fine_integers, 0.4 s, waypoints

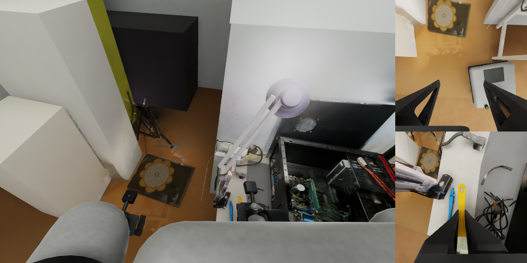R 334 -122 65, 46 10 -88, 3 -100 -9, 12. L 297 317 37, 33 -6 -94, -17 -99 1, 89. Base. Camera 65 62 790, 70 0 -72, 0 -100 1
33395,-12238,6520,-29558,-100,-7209,1158,29713,31713,3692,30494,-2584,5301,8928,0,0,0

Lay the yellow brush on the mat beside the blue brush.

32677,-11522,4064,-29587,-110,-7164,0,29695,31713,3675,30493,-2581,5293,8928,0,0,0
